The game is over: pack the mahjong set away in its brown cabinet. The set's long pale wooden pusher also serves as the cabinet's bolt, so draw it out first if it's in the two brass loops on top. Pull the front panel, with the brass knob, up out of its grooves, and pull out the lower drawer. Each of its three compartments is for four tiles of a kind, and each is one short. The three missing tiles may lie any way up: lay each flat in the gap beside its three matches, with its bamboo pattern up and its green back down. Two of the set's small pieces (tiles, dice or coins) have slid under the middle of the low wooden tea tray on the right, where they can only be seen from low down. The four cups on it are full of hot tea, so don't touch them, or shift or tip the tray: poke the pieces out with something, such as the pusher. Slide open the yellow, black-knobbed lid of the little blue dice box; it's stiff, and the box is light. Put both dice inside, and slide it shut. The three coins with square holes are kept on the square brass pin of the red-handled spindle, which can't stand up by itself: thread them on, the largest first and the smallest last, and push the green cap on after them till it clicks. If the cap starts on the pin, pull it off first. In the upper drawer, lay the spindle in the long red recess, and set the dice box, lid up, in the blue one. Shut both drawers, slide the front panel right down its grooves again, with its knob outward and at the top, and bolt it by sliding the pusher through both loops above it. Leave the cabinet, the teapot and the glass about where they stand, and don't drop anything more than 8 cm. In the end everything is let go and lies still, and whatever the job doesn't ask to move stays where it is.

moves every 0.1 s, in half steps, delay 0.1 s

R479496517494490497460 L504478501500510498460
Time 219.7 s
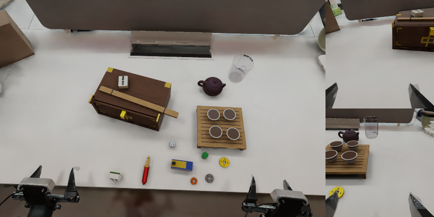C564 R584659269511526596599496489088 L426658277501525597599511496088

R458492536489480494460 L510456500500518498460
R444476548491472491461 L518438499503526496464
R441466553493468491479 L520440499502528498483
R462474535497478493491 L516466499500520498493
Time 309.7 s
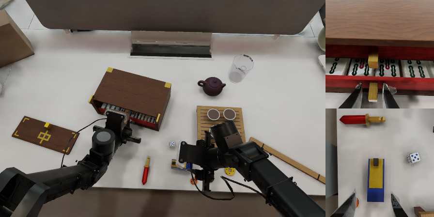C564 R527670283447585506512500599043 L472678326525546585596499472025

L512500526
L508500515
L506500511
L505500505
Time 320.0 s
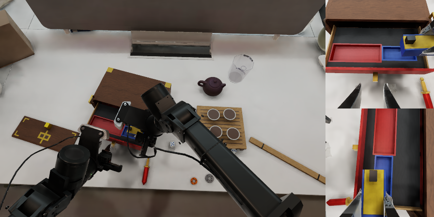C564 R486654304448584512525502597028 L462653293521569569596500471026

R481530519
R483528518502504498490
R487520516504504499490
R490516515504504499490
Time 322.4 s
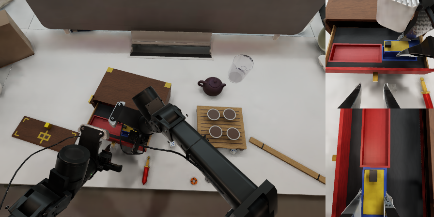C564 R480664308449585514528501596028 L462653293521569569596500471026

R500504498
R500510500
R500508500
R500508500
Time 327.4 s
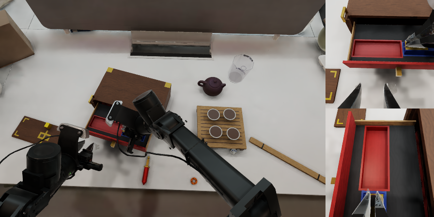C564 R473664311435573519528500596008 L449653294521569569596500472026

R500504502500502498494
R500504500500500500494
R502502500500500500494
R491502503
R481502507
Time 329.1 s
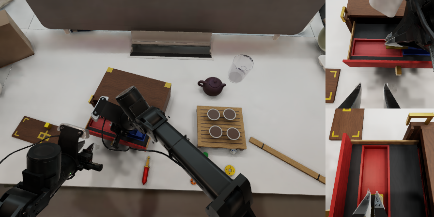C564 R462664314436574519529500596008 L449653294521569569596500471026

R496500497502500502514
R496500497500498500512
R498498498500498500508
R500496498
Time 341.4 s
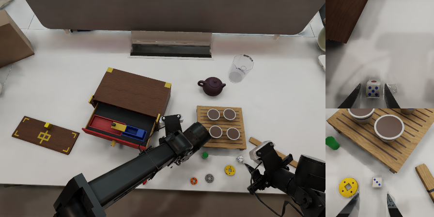C564 R577672284462574556583500556034 L514681302493592538599501516026

L502504498
L502504498
L503504496496502497474
L503504496496502497474
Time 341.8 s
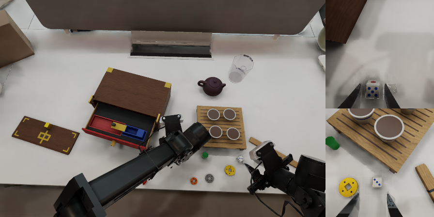C564 R577672284462574556583500556034 L514681302493592538599501516022

L502502498498502500484
L502502498498502500484
L503502496498500498484
L503480496
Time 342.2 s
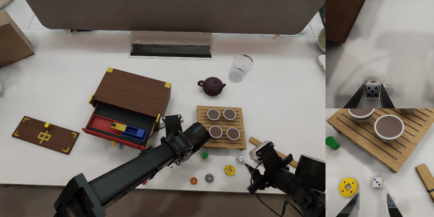C564 R577672284462574556583500556034 L514681302494592538599501515017

L500458498
L498462500
L495474503
L495486503
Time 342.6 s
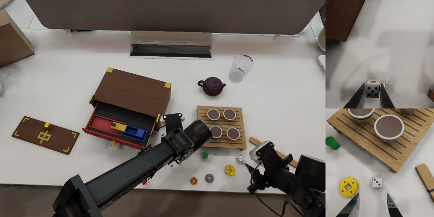C564 R577672284462574556583500556034 L515678302495593536599500515017

L495488503
L497488504
L497488504
L497488504
L497490504
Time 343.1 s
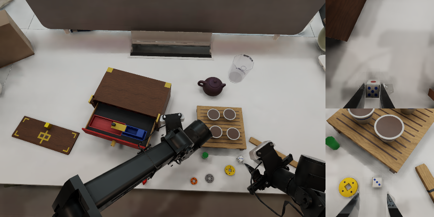C564 R577672284462574556583500556034 L515677301495593536599500515017

L497494504
hold
hold
hold
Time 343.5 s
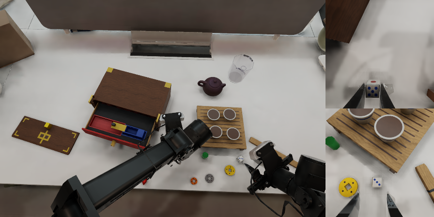C564 R577672284462574556583500556034 L514676302494593537599500515017

hold
L500460500500510502490
L500418500500520502490
L477406503500530500490
L455418503498534502490
L436460510497530504490
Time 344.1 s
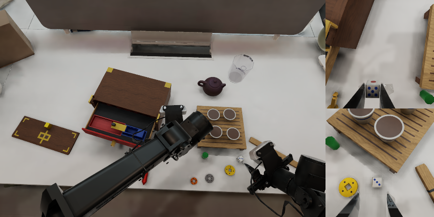C564 R577672284462574556583500556034 L512661303499592539600499504017

L432492509497528504490
L444504509498524502490
L447502512500524498490
L445502514500524498490
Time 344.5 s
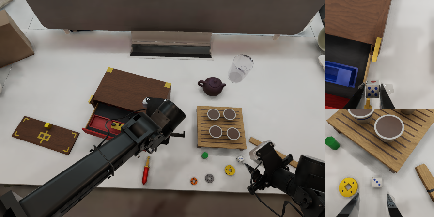C564 R577672284462574556583500556034 L498658305502593538599502490017

L451504513498522498490
L472504510500516498490
L481504505500514498490
L483504503498514498490
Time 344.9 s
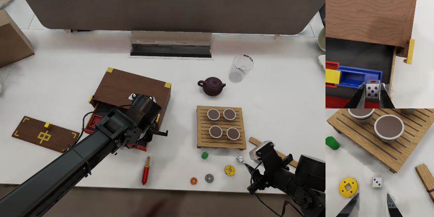C564 R577672284462574556583500556034 L488658307505593538598502481017

L481504505498512498490
L483504505498510498490
L489504502498510498490
L491504503501508496490
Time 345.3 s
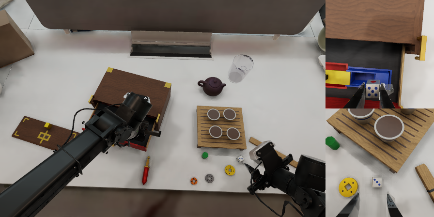C564 R577672284462574556583500556034 L483658308507593537597502476017

L491504503501508496490
L493502503500508498490
L493502503498508498490
L498504502498506498490
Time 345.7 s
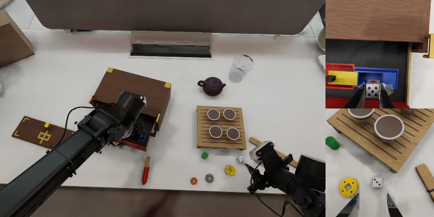C564 R577672284462574556583500556034 L480657309508593537596503473017

L502506500
L506506499
L508504499
L508504499
L508504499
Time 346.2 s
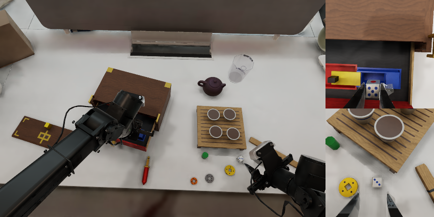C564 R577672284462574556583500556034 L479657309508593537596502472017

L506504499
L502504498
hold
hold
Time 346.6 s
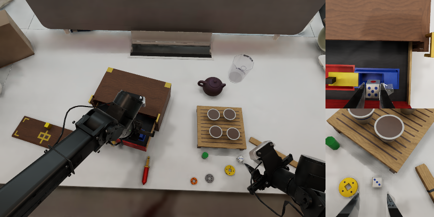C564 R577672284462574556583500556034 L480658309509593536596501471017

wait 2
R492524515 L500510502
R483550528 L500520502500502498490
R488550526 L500520502
R499530522 L499510504
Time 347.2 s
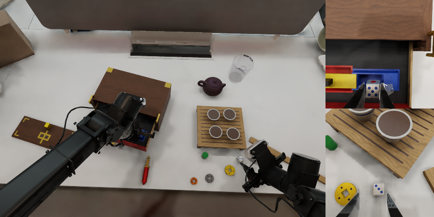C564 R574677286461574554582501557034 L480660309510593536596501470017

R499520520 L499502504
R500516512 L500508502
R501514506 L500514500
R503508505 L500518500
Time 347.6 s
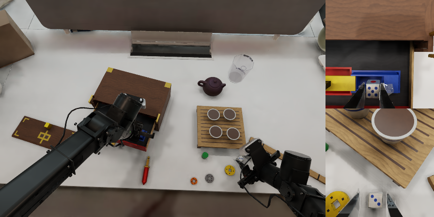C564 R573681289461574555582501557034 L480661309511592536595500470017

R504506503 L500520502
R504504503500502498467 L504514501
R504504501498502498467 L506510499
R504504501498502498481 L504506499
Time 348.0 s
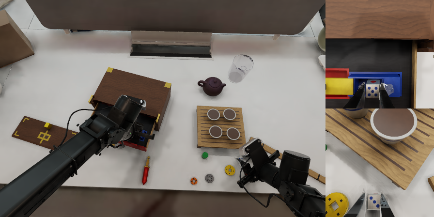C564 R573681290461573556582500557019 L480664309511592537595500470017

R504504501498502498484 L502506498
R504486501498502498484 L500506500500498502514
R504470499498502498484 L500504500500498500509
R500464500 L498502500500498500506
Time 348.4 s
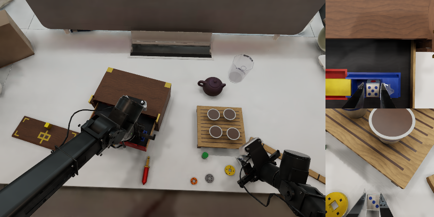C564 R574680290462574555583500556018 L481664309511592536595500470023

R498478500 L498492500
R498492498 L498484498
L496478497
R500494502 L496476497
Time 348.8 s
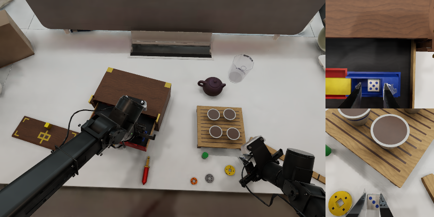C564 R574677289463575555583500556017 L481664309511593536596500470026

R500494502 L498476498
R500496502 L499478496
R500496502 L497478495
L498482498
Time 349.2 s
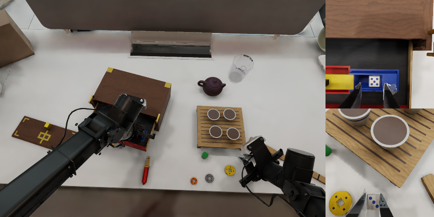C564 R574677289463575555583500556017 L481661308511593536596500471026

L498488500
L498492500
L498494498
L498494498
L498492500
L498494500
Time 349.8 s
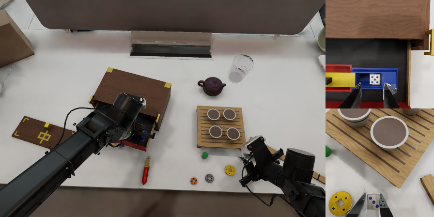C564 R574676289463575555583500556017 L480659308511593536596500471026

hold
hold
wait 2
R475482504500494500490 L490494498
R452464511500488500490 L478490497
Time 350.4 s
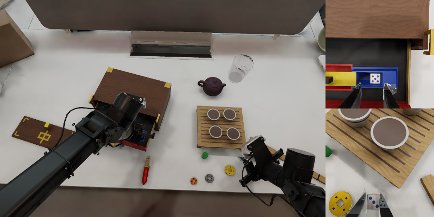C564 R574676290463574555583500556017 L480659308511593536596500471026

R441456513500486500490 L472488496
R465476507498494498490 L481498495
R465478505498494498490 L483500491
R456470507498492498490 L479498491
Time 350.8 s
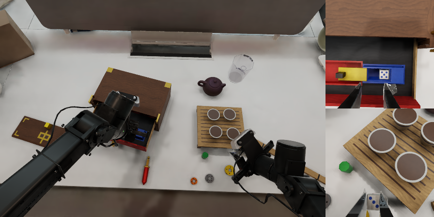C564 R563669292457573552577500564017 L476656308510592538596501472026

R446458512500488498490 L473494492
R467474507498494498490 L483498495
R462484508496494497490 L481500493
R448484510496492497490 L477502492
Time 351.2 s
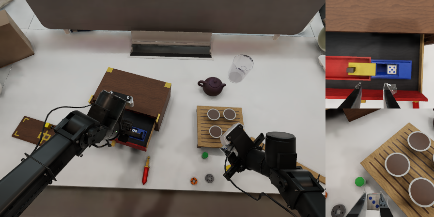C564 R554662294453573549572500569017 L472654307510592538596501472026

R435478514500488498490 L471500491
R460488510500494498490 L483502493
R460498512499494496490 L483504493
R445502516499492496490 L479504493
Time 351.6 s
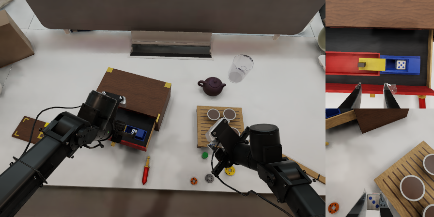C564 R543658296449573545567500575017 L467653306510592538596501472026

R430500517500488498490 L471502493
R457500516500494498490 L483504495
R457500517502494498490 L483506493
R444502520502492498490 L479506493
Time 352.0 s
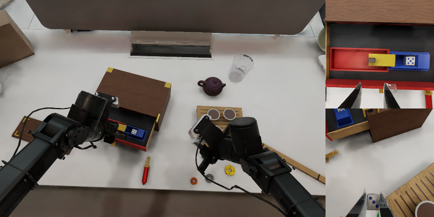C564 R532658298446574540561501579017 L462653306510592537596501472026

R428502521502488498490 L472504496
R455500517502494498490 L482504497
R455500517502494498490 L485506496500504500500
R442500519502492498490 L481508495
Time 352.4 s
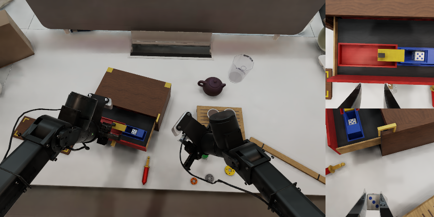C564 R520658300443574536555501584017 L457653305510592537596501472026

R428502519502488498490 L474506496
R455504513501492496490 L484504498
R457504514501494496490 L484506498
R445504518501490496490 L480510497
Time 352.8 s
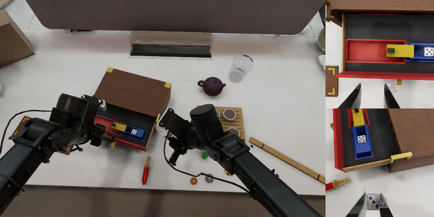C564 R509657303440573532548501587017 L453654304509592537596502472026

R428502517502488498490 L474510496
R454504511500492498490 L486508498
R456504511500492498490 L486510498
R443502515500490498490 L482514497
